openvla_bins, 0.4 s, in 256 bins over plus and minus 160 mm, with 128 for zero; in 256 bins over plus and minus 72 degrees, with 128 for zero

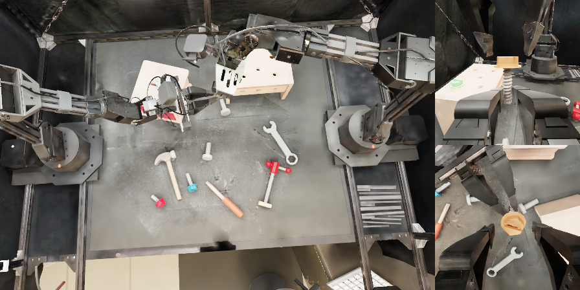R 6 -152 744, -29 28 91, 18 -92 34, 44. L -13 -136 793, 97 -24 11, 26 94 -21, 8. Camera 931, 0 -23 -97

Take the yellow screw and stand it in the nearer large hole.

128 128 128 128 128 128 187 128 128 128 128 128 128 0
